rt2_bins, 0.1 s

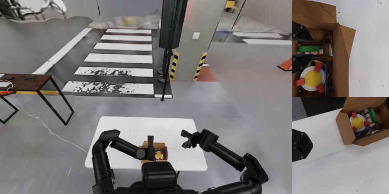R 402 -284 227, 10 29 -95, 95 -33 0, 0. L 358 17 166, 35 1 -94, 2 -100 -1, 29. Camera -52 58 1299, 70 1 -71, 3 -100 2

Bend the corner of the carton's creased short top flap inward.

0 128 128 128 128 128 128 255 130 132 138 121 122 125 185
